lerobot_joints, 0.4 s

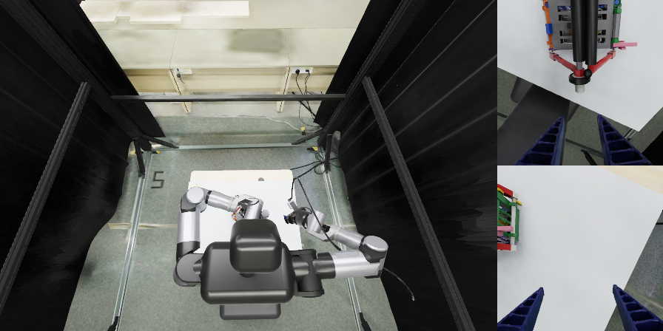R joints -11 -91 45 -132 141 -34 128, 285 -269 191, 42 28 -86, 50 -86 -4, 75. L joints -89 27 -75 -114 82 87 -49, 210 -37 272, 0 1 -100, 51 -86 0, 37. Camera 40 -1 1440, 42 -1 -91, -2 -100 1
{"right_j1.pos": -11.3, "right_j2.pos": -90.8, "right_j3.pos": 44.6, "right_j4.pos": -132.4, "right_j5.pos": 140.5, "right_j6.pos": -33.9, "right_j7.pos": 128.0, "right_grip.pos": 72, "left_j1.pos": -89.0, "left_j2.pos": 26.9, "left_j3.pos": -74.8, "left_j4.pos": -114.5, "left_j5.pos": 81.7, "left_j6.pos": 87.1, "left_j7.pos": -49.1, "left_grip.pos": 36}

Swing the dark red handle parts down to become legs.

{"right_j1.pos": -11.3, "right_j2.pos": -90.8, "right_j3.pos": 44.6, "right_j4.pos": -132.4, "right_j5.pos": 140.5, "right_j6.pos": -33.9, "right_j7.pos": 128.0, "right_grip.pos": 72, "left_j1.pos": -85.8, "left_j2.pos": 25.5, "left_j3.pos": -78.9, "left_j4.pos": -112.3, "left_j5.pos": 77.2, "left_j6.pos": 84.0, "left_j7.pos": -48.1, "left_grip.pos": 35}
